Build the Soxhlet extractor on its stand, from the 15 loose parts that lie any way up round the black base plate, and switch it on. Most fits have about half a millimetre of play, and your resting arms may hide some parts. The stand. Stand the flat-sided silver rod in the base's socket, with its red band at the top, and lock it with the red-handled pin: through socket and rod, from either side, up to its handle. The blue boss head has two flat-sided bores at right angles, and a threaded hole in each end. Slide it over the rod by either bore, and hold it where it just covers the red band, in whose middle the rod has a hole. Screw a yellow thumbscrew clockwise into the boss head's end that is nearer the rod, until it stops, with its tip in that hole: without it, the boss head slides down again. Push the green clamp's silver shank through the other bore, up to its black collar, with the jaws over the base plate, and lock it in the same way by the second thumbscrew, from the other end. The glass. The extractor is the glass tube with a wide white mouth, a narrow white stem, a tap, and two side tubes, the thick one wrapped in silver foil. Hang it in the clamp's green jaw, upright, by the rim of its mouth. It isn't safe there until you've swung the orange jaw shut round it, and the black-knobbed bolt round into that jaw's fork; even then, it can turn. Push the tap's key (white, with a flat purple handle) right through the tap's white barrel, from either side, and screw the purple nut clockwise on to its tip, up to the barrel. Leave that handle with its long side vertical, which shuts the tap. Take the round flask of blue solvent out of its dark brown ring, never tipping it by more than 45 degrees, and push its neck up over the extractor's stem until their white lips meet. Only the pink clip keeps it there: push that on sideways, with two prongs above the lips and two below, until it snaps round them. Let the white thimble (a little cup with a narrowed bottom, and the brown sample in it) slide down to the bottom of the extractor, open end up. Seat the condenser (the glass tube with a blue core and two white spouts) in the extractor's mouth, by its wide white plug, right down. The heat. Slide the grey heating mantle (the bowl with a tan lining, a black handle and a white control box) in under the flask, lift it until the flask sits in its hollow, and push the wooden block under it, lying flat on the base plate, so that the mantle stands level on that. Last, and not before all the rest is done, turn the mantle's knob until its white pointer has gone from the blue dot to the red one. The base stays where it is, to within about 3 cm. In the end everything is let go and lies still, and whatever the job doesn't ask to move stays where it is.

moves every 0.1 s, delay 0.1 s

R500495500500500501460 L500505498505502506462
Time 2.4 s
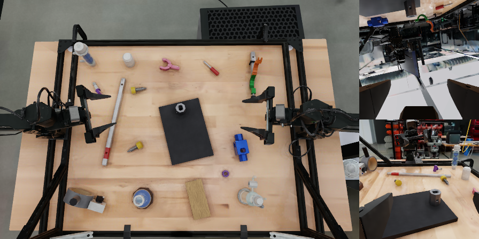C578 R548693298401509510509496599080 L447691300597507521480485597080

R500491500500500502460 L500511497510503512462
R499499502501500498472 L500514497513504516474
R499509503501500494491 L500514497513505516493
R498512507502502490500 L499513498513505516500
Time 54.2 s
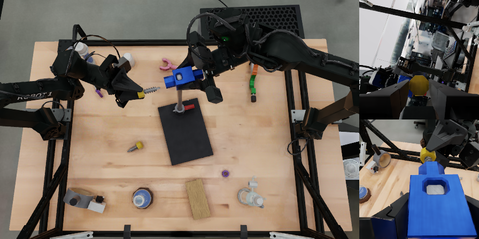C578 R497654310416550480476498597042 L474659302590483460505596472025

R499511500
R500509500
R500506501
R500506500
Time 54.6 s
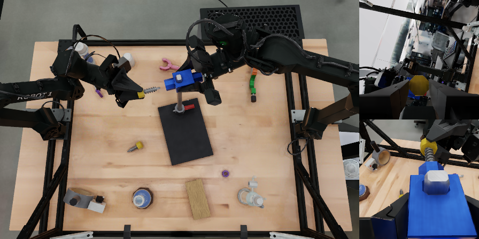C578 R497658310416551480476498597042 L474659302590483460505596472025

R500506500
R500506500
R500505500
R500503500
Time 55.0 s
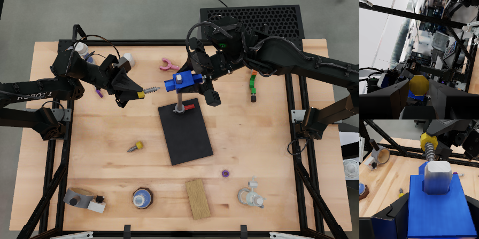C578 R497660310416551480476498597042 L474659302590483460505596472025

hold
hold
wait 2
L502500501
L504500501
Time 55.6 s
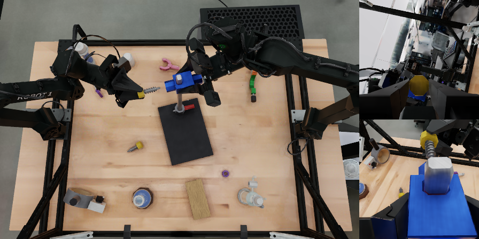C578 R497661310416551480476498597042 L474659302590483460505596472025

L505500501
L505500501
L505499501500501499490
L505499501
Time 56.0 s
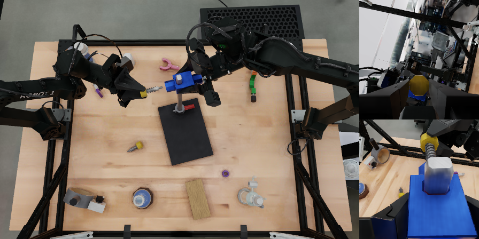C578 R497661310416551480476498597042 L476659303590483460506596472025

L505499500
L503499500
L503499501
L504500501
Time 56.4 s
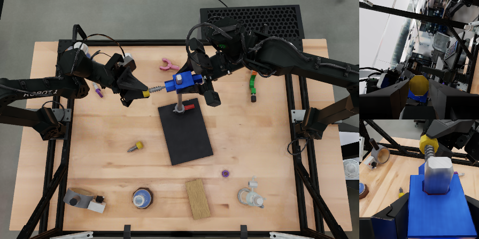C578 R497661310416551480476498597042 L478659303590483460506596472025

L505500501500501500490
L505500501
L505500500
L503500500
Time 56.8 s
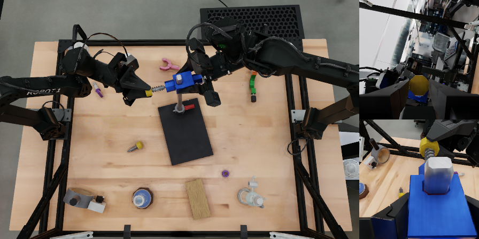C578 R497661310416551480476498597042 L480659303589483459506596472026

hold
hold
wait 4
L501500500508500501490
L503501501515500503490
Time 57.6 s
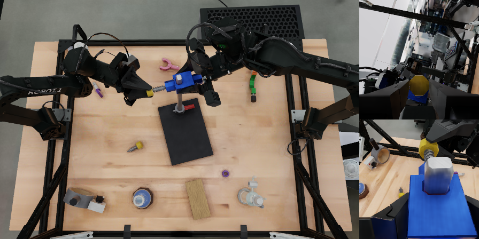C578 R497661310416551480476498597042 L480659303590484459506597475026

L504501501519500504490
L503501501520500504490
L503500501505500501490
L503499501489500497490
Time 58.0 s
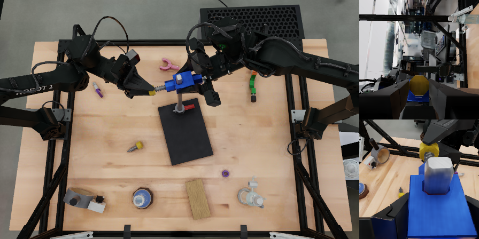C578 R497661310416551480476498597042 L482660303590498456501600498026

L502499500479500496490
L502499501480500495490
L501500501489500497490
L500500501496500499490
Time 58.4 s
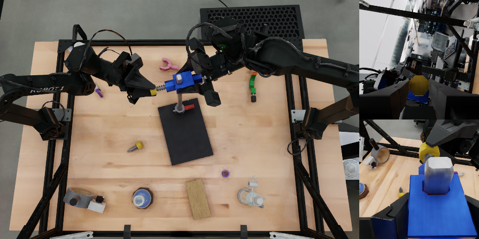C578 R497661310416551480476498597042 L482659304589481459507596472026

L500500500
hold
hold
L502500501
